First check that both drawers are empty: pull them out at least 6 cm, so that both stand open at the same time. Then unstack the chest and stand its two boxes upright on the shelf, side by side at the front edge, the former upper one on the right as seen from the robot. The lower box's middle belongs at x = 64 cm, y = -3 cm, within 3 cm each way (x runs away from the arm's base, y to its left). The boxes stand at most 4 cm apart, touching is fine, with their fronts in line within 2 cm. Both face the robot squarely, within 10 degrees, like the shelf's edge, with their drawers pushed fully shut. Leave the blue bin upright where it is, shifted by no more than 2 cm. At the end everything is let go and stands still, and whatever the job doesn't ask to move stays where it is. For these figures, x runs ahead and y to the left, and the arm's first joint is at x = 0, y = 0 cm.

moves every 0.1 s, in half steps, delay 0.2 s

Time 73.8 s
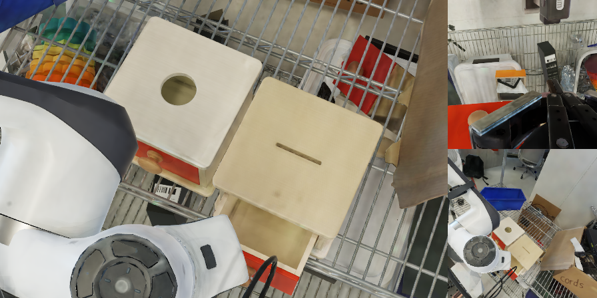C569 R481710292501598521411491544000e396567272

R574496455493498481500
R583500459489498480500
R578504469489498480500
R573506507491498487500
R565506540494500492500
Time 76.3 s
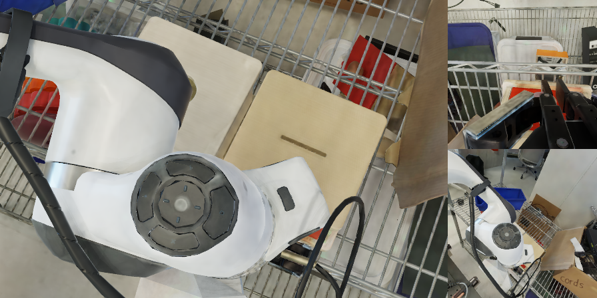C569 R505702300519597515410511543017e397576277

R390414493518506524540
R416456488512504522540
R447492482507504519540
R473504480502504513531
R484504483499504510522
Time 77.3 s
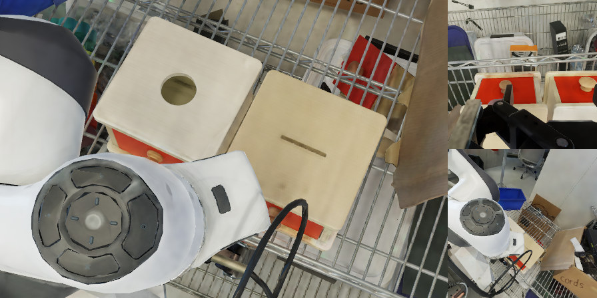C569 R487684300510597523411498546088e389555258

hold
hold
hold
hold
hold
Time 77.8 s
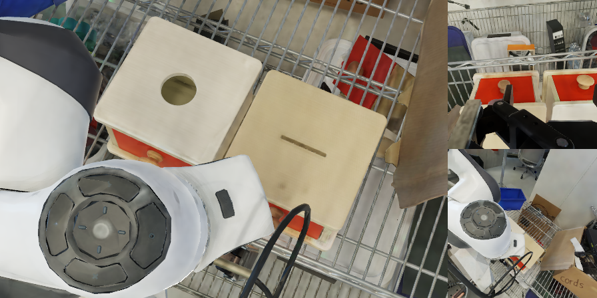C569 R487683300509597525411496546088e391553257

hold
hold
hold
hold
hold
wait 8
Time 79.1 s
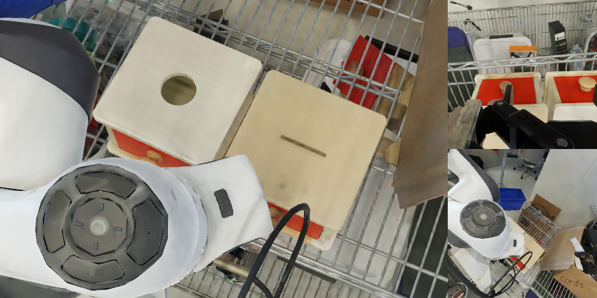C569 R488684299509597524411497546088e391554257

hold
hold
hold
hold
hold
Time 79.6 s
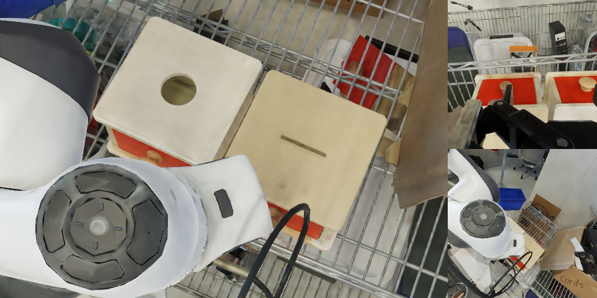C569 R488684299509597524411497546088e391554257

hold
hold
hold
hold
hold
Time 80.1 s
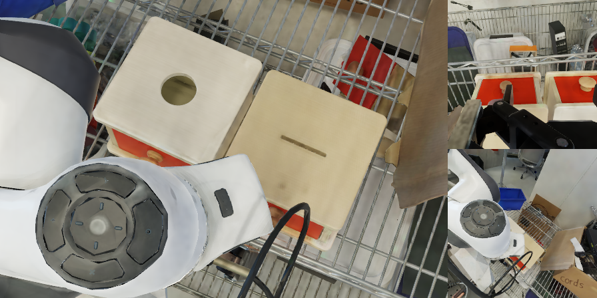C569 R488684299509597524411497546088e391554257

hold
hold
hold
hold
hold
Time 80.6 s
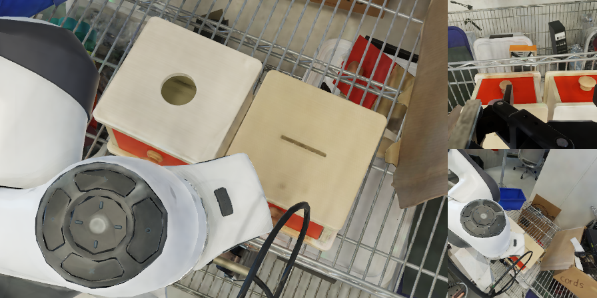C569 R488684299509597524411497546088e391554257

done
